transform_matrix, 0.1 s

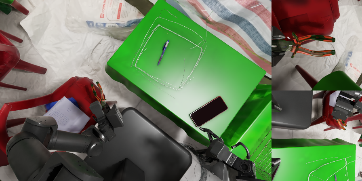R 256 -81 129, 5 68 -73, 100 -8 0, 81. L 149 363 -91, 35 48 -81, 82 -57 2, 23. Camera 237 200 872, 9 6 -99, 51 -86 0
right matrix: 0.055 0.997 0.054 0.256 0.731 -0.076 0.678 -0.081 0.680 0.002 -0.733 0.129; gripper: 0.081
left matrix: 0.448 0.824 0.347 0.149 0.670 -0.567 0.480 0.363 0.593 0.017 -0.805 -0.091; gripper: 0.023

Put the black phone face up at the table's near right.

right matrix: 0.054 0.997 0.054 0.256 0.731 -0.076 0.678 -0.081 0.680 0.003 -0.733 0.129; gripper: 0.080
left matrix: 0.337 0.906 0.256 0.156 0.735 -0.423 0.531 0.385 0.589 0.009 -0.808 -0.112; gripper: 0.000
